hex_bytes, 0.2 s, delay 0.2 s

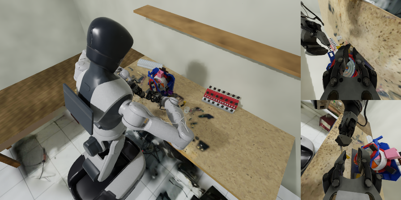R -2 935 831, -67 29 68, 45 -57 69, 34. L -64 993 853, 66 62 -42, -61 77 18, 7. Camera 1164, 0 77 63, 100 0 0

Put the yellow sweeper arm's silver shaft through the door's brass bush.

800800800800800800BB27958117868AE893992FFF
